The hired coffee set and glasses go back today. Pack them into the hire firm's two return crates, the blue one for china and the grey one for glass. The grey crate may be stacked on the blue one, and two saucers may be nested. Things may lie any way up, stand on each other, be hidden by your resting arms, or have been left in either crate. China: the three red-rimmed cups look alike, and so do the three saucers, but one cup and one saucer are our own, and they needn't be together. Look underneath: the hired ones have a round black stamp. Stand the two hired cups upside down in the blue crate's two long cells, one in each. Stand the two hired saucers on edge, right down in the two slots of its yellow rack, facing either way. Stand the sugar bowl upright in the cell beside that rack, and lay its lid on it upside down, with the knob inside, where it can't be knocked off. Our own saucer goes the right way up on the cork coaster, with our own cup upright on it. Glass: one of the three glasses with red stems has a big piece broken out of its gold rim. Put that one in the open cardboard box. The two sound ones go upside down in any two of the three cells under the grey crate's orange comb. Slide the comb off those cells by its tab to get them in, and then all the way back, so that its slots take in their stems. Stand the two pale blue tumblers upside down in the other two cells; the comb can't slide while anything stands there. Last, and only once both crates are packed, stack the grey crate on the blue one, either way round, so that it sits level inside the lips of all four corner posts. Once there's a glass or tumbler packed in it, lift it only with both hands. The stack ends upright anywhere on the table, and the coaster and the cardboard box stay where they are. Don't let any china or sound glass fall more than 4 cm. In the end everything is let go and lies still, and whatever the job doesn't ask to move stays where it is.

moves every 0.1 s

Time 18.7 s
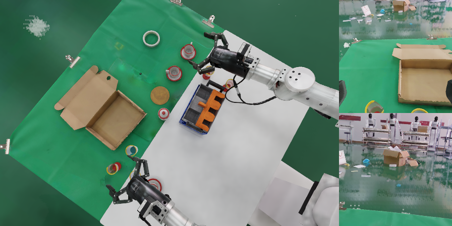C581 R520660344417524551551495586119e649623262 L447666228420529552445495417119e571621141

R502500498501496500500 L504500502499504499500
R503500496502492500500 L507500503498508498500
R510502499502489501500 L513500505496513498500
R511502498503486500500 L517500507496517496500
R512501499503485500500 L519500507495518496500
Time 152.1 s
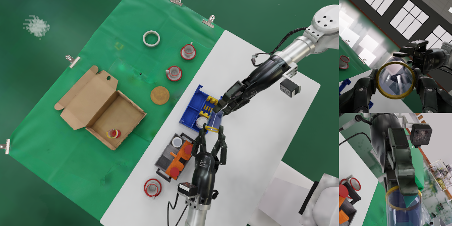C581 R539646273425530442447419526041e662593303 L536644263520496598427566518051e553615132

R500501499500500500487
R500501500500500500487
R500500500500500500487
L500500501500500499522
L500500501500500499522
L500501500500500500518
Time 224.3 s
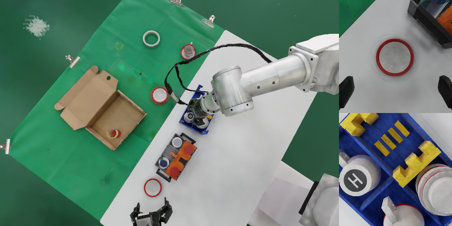C581 R524707278483598495527499404042e600606301 L481700188493594533402499482108e528584117

R501510500
R501510500
R502508500
R501507500e499505493
R501508500e499506493
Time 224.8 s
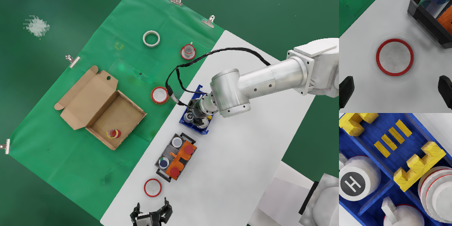C581 R524711278483598495528500404042e600608300 L481700188493594533402499482108e528584117

R501508499
R500508501
R500506501
R501503500
hold
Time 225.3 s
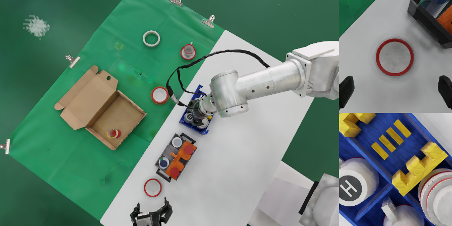C581 R525713278483598495527499404042e600609299 L481700188493594533402499482108e528584117

hold
hold
R500501500500500499515
R500500500500500499515
R500500501500500499512
hold
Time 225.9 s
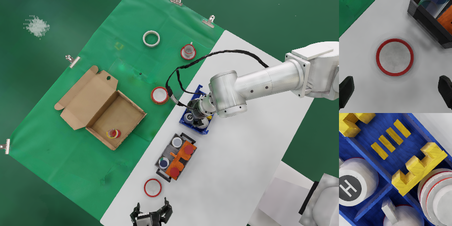C581 R525714278484599495527499404055e599609298 L481700188493594533402499482108e528584117

hold
hold
hold
R500490500 L499508504
R500481500 L499517507
R498473501 L499525510
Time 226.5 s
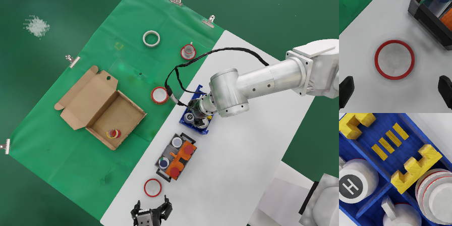C581 R525709277485599495528499404055e599608300 L481705190493594533402499482108e528588119

R498471501 L498529510
R499467501 L497530511
R500464502 L497529511
R499468503 L497524509
R498475502 L498520508
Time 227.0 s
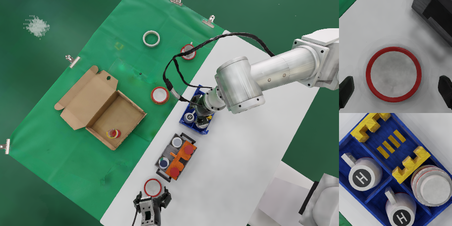C581 R526694278485599495528499404055e599603304 L480719195493594533402500482108e528599128

R499487501 L497516506
R499495501e499489509 L498515506
Re499490508 L498508503
R499499504 L499502501
L498500500500500501463
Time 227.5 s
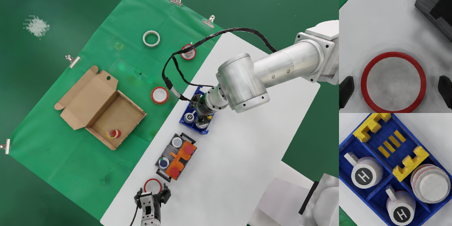C581 R526691278485599495528499404055e599600307 L480724197493594534402499482106e528603131

L499500500500500501463
L500500500500500500468
L500500499500500500485
L500500499500500500486
L500500500500500500486
L500500500500500500486
R493490496499500502500 L500489500
R487480493498501505500 L500478500
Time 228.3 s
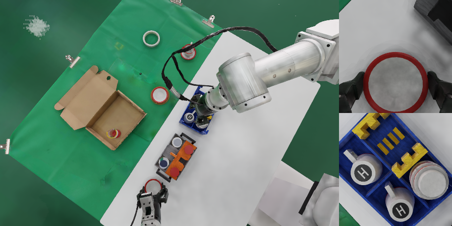C581 R524689277483598494527499404055e598600307 L480721196493594533402500481086e529601129

R478466489497502508492 L498468502502501502490
R474458485495502509492 L499464504505502503490
R469453483495501510487e492482510 L501455506510503505490
R469452484495502510491e491479511 L500447507513503507490
R468452485496502510489 L501445506513502508490
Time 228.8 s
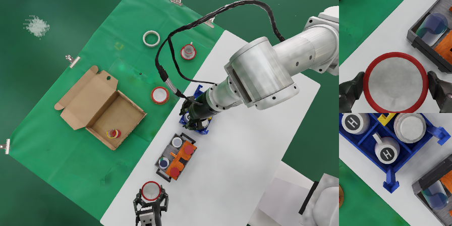C581 R511667268467593486524494403041e596593311 L479698200487586549401494484086e532587116

R469452484496502510492 L502445507513503508490
R470452482495501511489 L504446506513503508490
R471454483495501510493e492485505 L503446504513502508490
R479468488497501507493e493485505 L505457504511502506490
R487481495499500504500 L503466504509501505490
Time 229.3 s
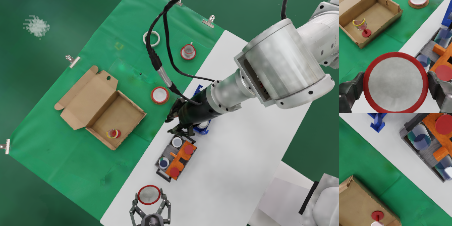C581 R498648261453586481522490403029e592588312 L480672205479571568402485486086e540573106

R492488495499500503500 L502466508509500505490
R494491497 L500476506506500504490
R497495498 L502486517507501504490
R498498499 L504488529510501506490
Re500493504 L505487535511501506490
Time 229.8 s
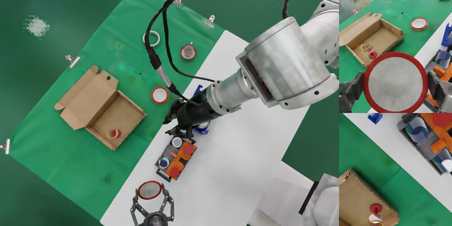C581 R496645260451585480522490403027e591587312 L482661213474557578404477485086e552582106

Re500492504 L504491537511500505490
R500500503 L504495538510500505490
L505498537510500505490
L502498525507500504490
L503499526506500504490
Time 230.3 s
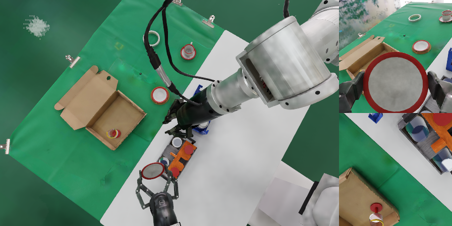C581 R496645260451585480522490403027e591585313 L485660230470541586406471482086e559598113

L503498532508500505490
L506498537510500505490
L502498525507500503490
L502498524506500502490
Re500494503 L502498525506500504490
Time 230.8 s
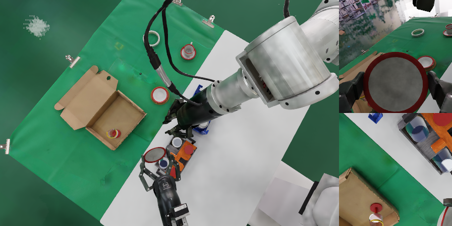C581 R496645260451585480522490403027e591585314 L487659244468528590409465478086e565611125

Re500494503 L505499525506500503490
L502499520505500502490
L501498517505500502490
L500499510503500501490
L500499508502499501490
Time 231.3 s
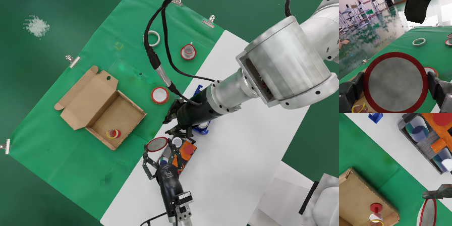C581 R496645260451585480522490403027e591584314 L488659251467521592410464476086e568617133

L501499508502500502490
L501499508
L500499508502500501490
L501499509503500501490
L501499508
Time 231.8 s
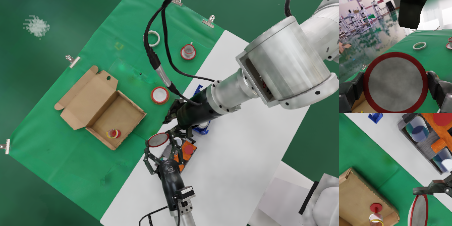C581 R496645260451585480522490403027e591584314 L489659256467517593411462475086e569620138

L499499505502499501490
L499499503
hold
L498498500
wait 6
R496507497
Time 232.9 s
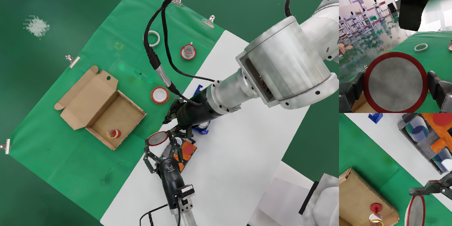C581 R496645260451585480522490403027e591584314 L489659257466515593411462474086e570620140

R492515495
R491521492
R490523492
R491522492
R493519493
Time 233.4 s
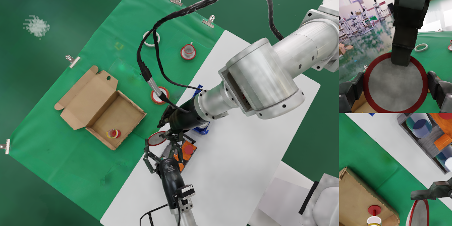C581 R490654257451585480522490403027e589588310 L489659257466515593411462474086e570620140

R497511495
R500504497e498507494
R500501499500500500474e499506496
R500500498500501500474
R500500499500500500485
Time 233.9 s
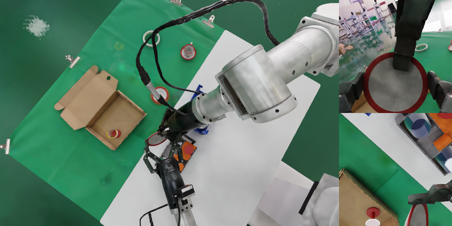C581 R490656256451585480522490403005e588590309 L489659257466515593411462474086e570620140

hold
hold
hold
L500500500499500500522
L500500500499500500522
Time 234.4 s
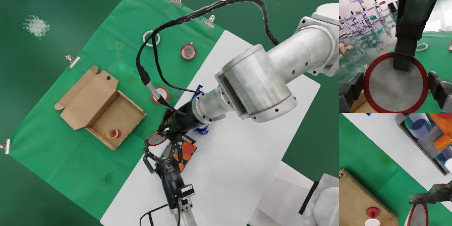C581 R490656256451585480522490403005e588590309 L489659257466515593411462473088e570620139

L501500500500501500519
L501501500500500500508
hold
hold
hold
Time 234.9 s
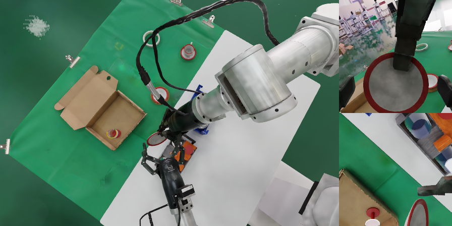C581 R490656256451585480522490403005e588590309 L489659257466515593411462474106e570620139

hold
L503499492
L506498484
L507497477
L508496474
R506503504503498500496 L507497477
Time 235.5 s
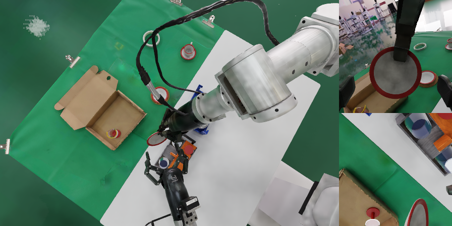C581 R490656256451585480522490403005e588590309 L492657249466515593411462473106e574618135

R512507508506496499496 L506498480
R521512513510493499496 L503498489
R526514517513490499496e514507504 L501500496
R519510510508493499496e510509500
R518510508506495499496
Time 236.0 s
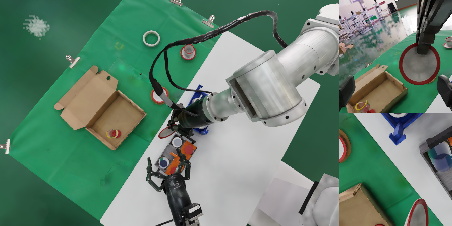C581 R500662263454588489534506406005e593592310 L493657244466515593411462474106e576616132

R523512515511492500496
R521512511509493499496
R522512509508493498496
R525514515511491498496e514509500
R522512511509493498496e512511498
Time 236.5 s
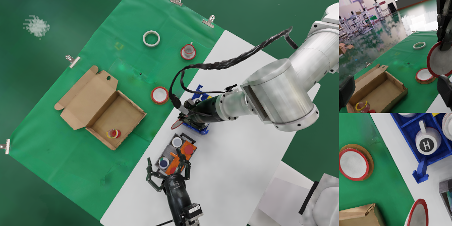C581 R509667271456590499546522414005e598593312 L493657244466515593411462474106e576616132

R522512508508494498496
R525513513511491498496
R522512509508493497496
R521511509508493497496e511509498
R525513514511491497496e515512496
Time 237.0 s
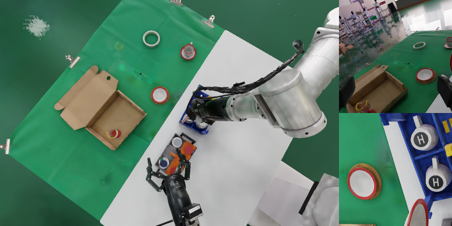C581 R521673278459591510559535427005e604596312 L493657244466515593411462474106e576616132

R523513508507494496496
R522513508507493496496
R525513514510491496496
R523512510508493496496e515512494
R522512509508493496496e516516491
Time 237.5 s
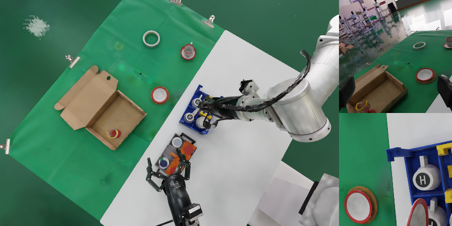C581 R531679285462591519569541441005e610599312 L493657244466515593411462474106e576616132

R527515511509492495496
R522512508507494495496
R522514509507494495496e515511493
R521515511509492496496e521514490
R522516506505495496496
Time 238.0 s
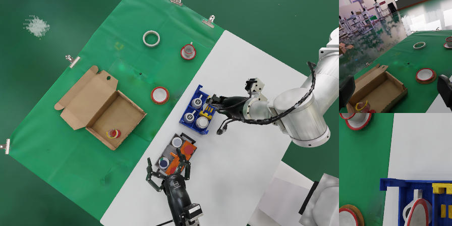C581 R542686291466589529579544458005e618605308 L493657244466515593411462474106e576616132

R513517501502497497496
R506517501e513512489
R506517501501499499496e515515485
R505515499
R503509498500500499496
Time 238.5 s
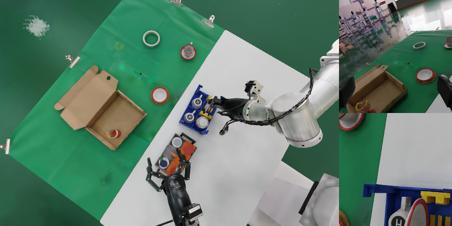C581 R545693292467589531581543461005e624609304 L493657244466515593411462474106e576616132

R501507499e507510489
R500508499e509511487
R502510498
R501508499
R500508499
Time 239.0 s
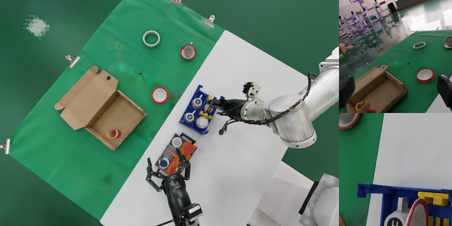C581 R545696292467589531582543461005e626612301 L493657244466515593411462474106e576616132

R500507499e506506491
R501504498e506506492
R501502498
hold
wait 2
R500504500
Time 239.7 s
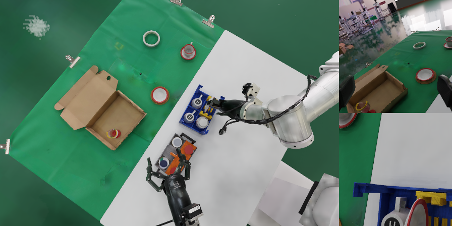C581 R545698292467589531582543461005e628613299 L493657244466515593411462474106e576616132

R500507500
R501508500
R501507500
R501508499e505506491
R502509499e506507490
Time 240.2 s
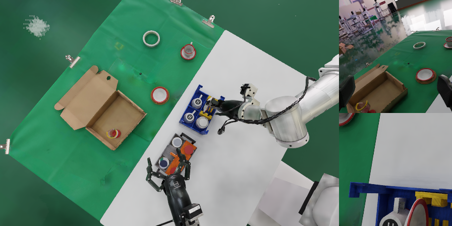C581 R545701292467589531582543462005e629614297 L493657244466515593411462474106e576616132

R503507498
R502506500
R500507500
R501508499
R501507499
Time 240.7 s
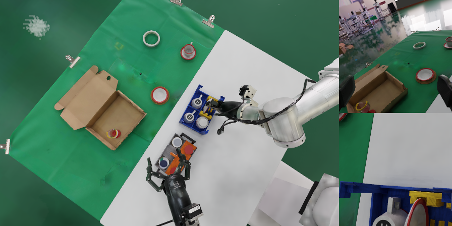C581 R546705292467589531581543461005e630615295 L493657244466515593411462474106e576616132

R501504499
hold
hold
hold
R501501499501499500514
R501500500501500500514
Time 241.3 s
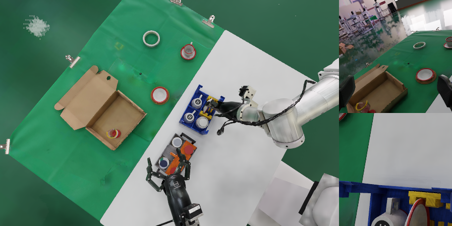C581 R546705292467589531582544462010e630616295 L493657244466515593411462474106e576616132

R501500499500500500511
hold
hold
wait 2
R503491497
R506482494
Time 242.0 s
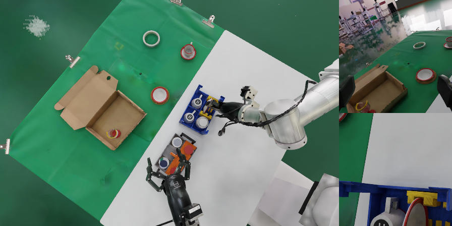C581 R547703291467589531582543462017e630616295 L493657244466515593411462474106e576616132

R505477496499504501500
R504475500497508503500
R499475506496513505510
R497478511496516505510
R495480511495517506513
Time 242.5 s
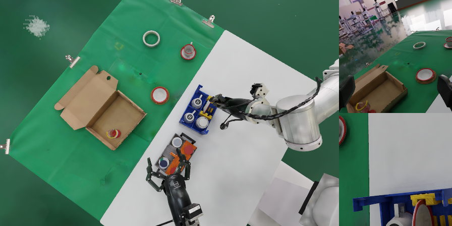C581 R548693293469589533571545446025e631616295 L493657244466515593411462474106e576616132

R494480512495517506508
R494483514495517506510
R493484515495517506507
R494487517496518506510
R492490518496518506507
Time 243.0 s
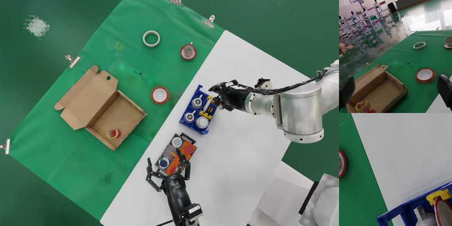C581 R546685300470589535545545423040e629617293 L493657244466515593411462474106e576616132

R493495520496517506510
R493498523496517506507e497497505
R494500523495517506510e497496506
R493498526496517506507
R494499525496518506511
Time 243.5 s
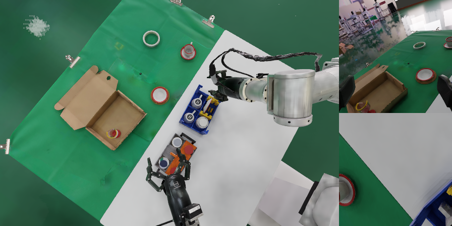C581 R543683311471589537514542410054e627616294 L493657244466515593411462474106e576616132

R493500523496517506508
R493500523496517506510
R493499523496518507507e493498504
R493499522496517507508e493497505
R493499524497516506506
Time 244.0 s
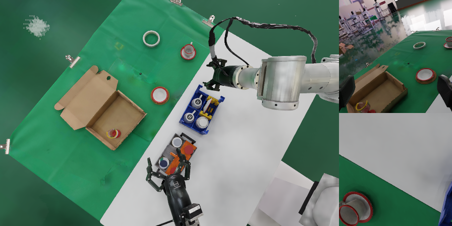C581 R539683323473588539478534409069e625617294 L493657244466515593411462474106e576616132

R493500524497517506507
R493499523496518507500
R493499523496518507500
R493500523497517507500e491498504
R493501522497517507500e492497504
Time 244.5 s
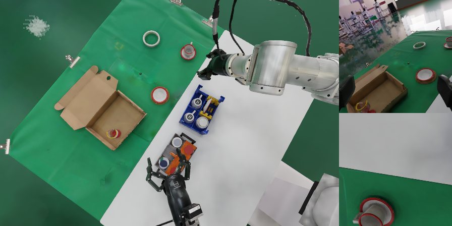C581 R535683335475587542446523419074e620617293 L493657244466515593411462474106e576616132

R494502523497516506500
R494505521496517507500
R494507520496517507500
R495511517497516507500
R495512515497515507500
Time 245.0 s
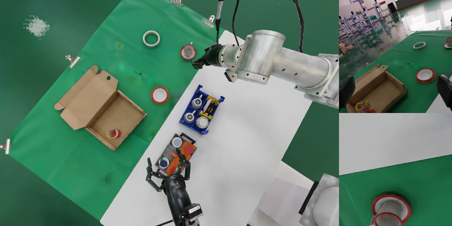C581 R532686344476587544424511436074e616618292 L493657244466515593411462474106e576616132

R498510508497510504500
R499508507498508503500
R497507507499508503500
R498507506499507503500
R498505505499506503500
